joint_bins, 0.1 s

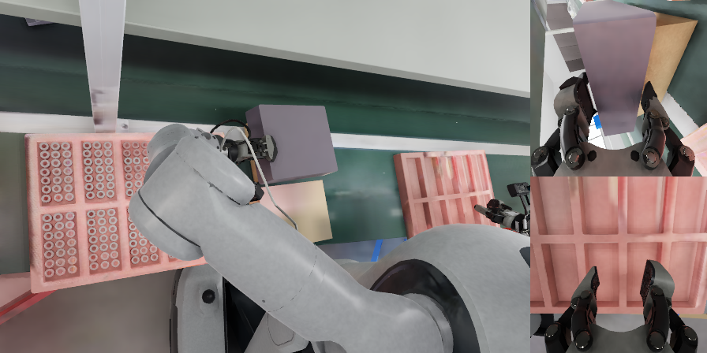R joints -150 -50 149 -102 -29 -32 44, 178 -600 106, 50 3 -87, 6 -100 0, 58. L joints 173 40 -116 -85 110 50 28, 339 195 102, 12 -91 -40, -5 39 -92, 61. Camera 149 546 873, 15 -41 -90, -6 -91 41

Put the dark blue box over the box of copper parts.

128 128 128 128 128 128 128 123 129 136 136 132 122 136 124 44
